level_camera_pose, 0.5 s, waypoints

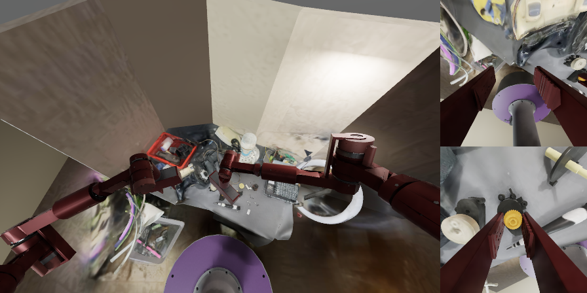R 23 829 204, 0 100 0, 69 0 -73, 21. L -238 700 196, 0 100 0, 95 0 32, 49. Base. Camera 866, 1 85 52, 100 -1 0
R506707301500600500569500427021 L441675299500600500595500532049 B500500500

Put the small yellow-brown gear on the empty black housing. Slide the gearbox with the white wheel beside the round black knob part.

R506708301500600500569500427033
